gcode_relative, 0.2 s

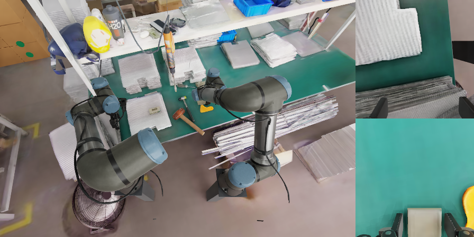R 614 -203 10, 0 0 -100, -99 -13 0, 54. L 309 389 175, -18 -3 -98, -96 -21 18, 87. Camera -192 -1 1055, 52 2 -85, 1 -100 -1

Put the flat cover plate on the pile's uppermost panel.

T1 G91 G1 X0.1 Y0.2 Z-1.7 A0.0 B0.0 C0.0 S54.3
T2 G91 G1 X0.0 Y0.0 Z0.0 A0.0 B0.0 C0.0 S87.5
